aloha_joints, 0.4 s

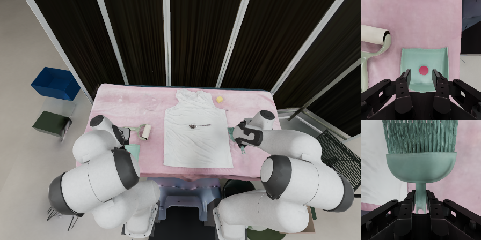R joints 15 -9 -30 -157 -5 145 -64, 367 -332 116, -6 5 -100, 15 -99 -6, 19. L joints 20 -13 7 -164 -14 146 80, 310 379 113, 1 -18 -98, -100 -6 0, 40. Camera -89 50 1164, 50 1 -86, 6 -100 2
[0.344, -0.233, 0.127, -2.860, -0.246, 2.542, 1.404, 0.47, 0.263, -0.158, -0.519, -2.739, -0.083, 2.529, -1.115, 0.23]

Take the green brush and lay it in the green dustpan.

[0.304, -0.289, 0.160, -2.798, -0.348, 2.358, 1.449, 0.47, 0.335, -0.130, -0.416, -2.664, 0.054, 2.457, -0.779, 0.00]
